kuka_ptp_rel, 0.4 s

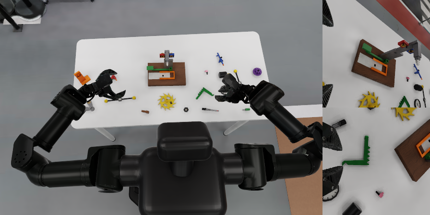R joints -11 -69 19 -127 -43 58 22, 412 -258 100, 35 37 -86, 79 -60 6, 29. L joints 5 79 -7 -118 36 17 -31, 464 257 176, 49 -59 -63, -86 -43 -27, 95. Camera -24 57 1250, 30 0 -95, -2 -100 -1

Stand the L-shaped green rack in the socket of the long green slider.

R: PTP_REL {A1 -6.83, A2 7.01, A3 6.98, A4 7.87, A5 5.37, A6 1.08, A7 3.19}
R: GRIP(28.9)
L: PTP_REL {A1 -15.46, A2 -13.27, A3 -11.39, A4 8.52, A5 -6.89, A6 3.97, A7 -9.53}
